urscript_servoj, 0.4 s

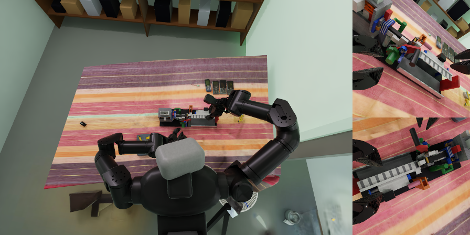R joints 60 -130 -35 -107 -79 29 17, 439 -224 144, 13 31 -94, 90 -43 -1, 56. L joints -49 38 -93 -127 61 48 55, 334 -28 92, 63 -39 -67, -76 -50 -42, 22. Camera 66 0 1286, 30 0 -96, -5 -100 -2
servoj([1.0553, -2.2767, -0.6106, -1.8733, -1.3752, 0.4991, 0.2904]) # right
rq_move(99) # right
servoj([-0.8509, 0.6599, -1.6304, -2.2229, 1.0584, 0.8363, 0.9651]) # left
rq_move(196) # left

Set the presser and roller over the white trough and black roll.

servoj([1.0407, -2.2277, -0.5909, -1.8701, -1.4098, 0.5295, 0.2626]) # right
rq_move(98) # right
rq_move(193) # left
